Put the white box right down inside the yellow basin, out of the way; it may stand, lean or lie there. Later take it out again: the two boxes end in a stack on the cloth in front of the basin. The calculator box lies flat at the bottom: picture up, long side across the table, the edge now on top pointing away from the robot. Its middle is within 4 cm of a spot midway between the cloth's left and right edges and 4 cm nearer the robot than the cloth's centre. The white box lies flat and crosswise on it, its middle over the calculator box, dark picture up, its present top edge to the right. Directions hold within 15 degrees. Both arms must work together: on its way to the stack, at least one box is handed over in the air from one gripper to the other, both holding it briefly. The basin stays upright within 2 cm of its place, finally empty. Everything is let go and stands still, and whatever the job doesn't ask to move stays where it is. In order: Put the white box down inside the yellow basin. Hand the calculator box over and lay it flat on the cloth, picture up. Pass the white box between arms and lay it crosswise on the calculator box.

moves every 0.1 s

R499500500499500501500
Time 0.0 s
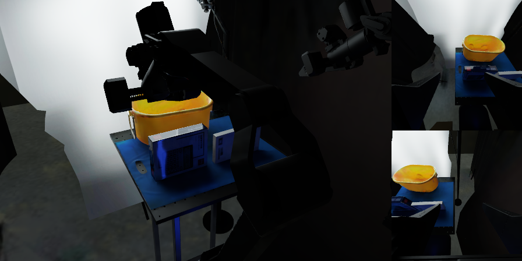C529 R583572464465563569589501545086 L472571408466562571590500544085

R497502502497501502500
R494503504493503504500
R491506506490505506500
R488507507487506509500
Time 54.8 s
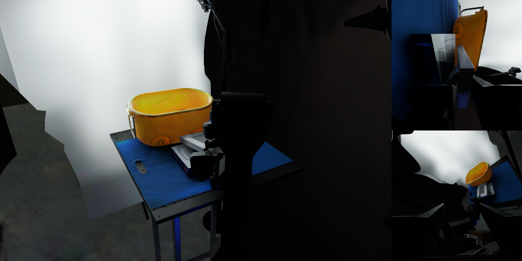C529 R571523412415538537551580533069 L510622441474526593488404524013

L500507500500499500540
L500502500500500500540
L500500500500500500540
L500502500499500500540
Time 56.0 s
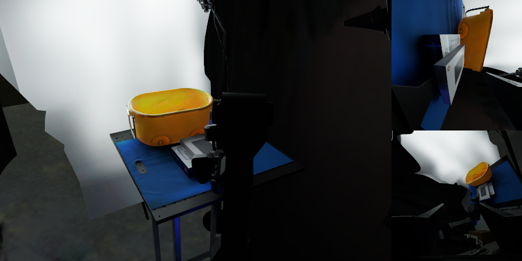C529 R571523412415538537551580533069 L511625440474533591489405531086

L507503489496501500500
L507500488499502500500
L506500488
L503500492
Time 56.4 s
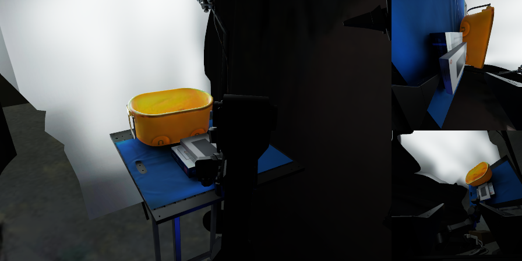C529 R571523412415538537551580533069 L514625435476534591489406532086

L502495493
L502490493
L502488493
L501493495
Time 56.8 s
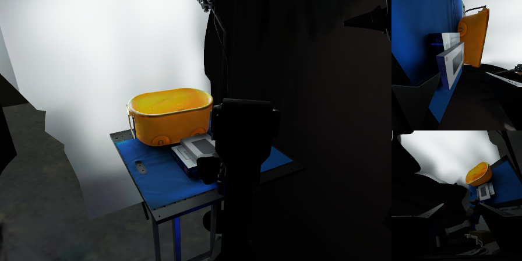C529 R571523412415539537551580533069 L515621433476534591489406532086

L501493496
L501489495
L501487495
L501488495
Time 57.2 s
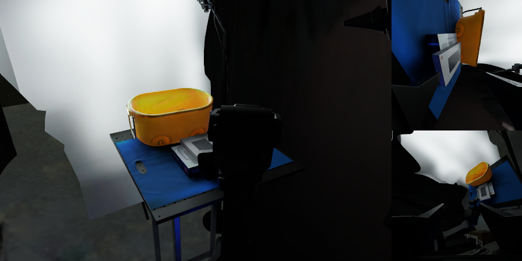C529 R571523412415539537551580533069 L515616432476534591489406532086

L500493497
L499498499
hold
hold
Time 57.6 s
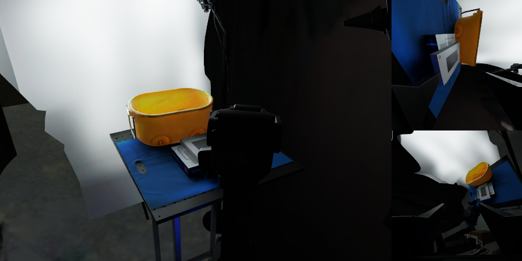C529 R571523412415539537551580533069 L515615431476534591489406532086

hold
hold
hold
hold
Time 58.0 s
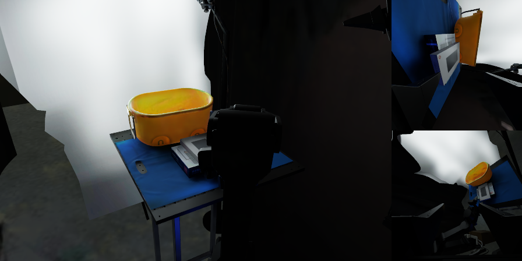C529 R571523412415539537551580533069 L515615431476534591489406532086

hold
hold
hold
hold
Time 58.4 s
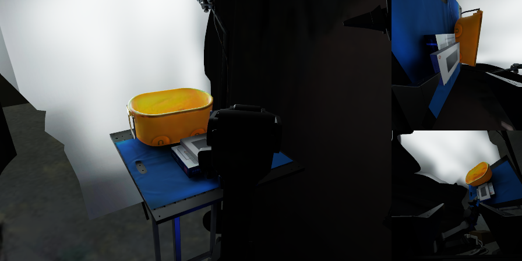C529 R571523412415539537551580533069 L515615431476534591489406532086

hold
hold
hold
hold
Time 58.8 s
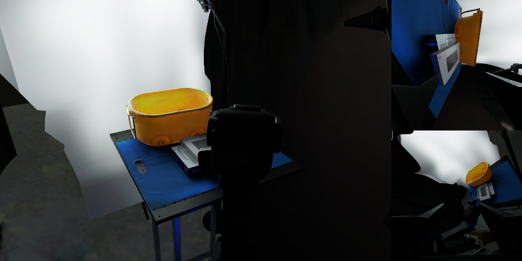C529 R571523412415539537551580533069 L515615431476534591489406532086

done
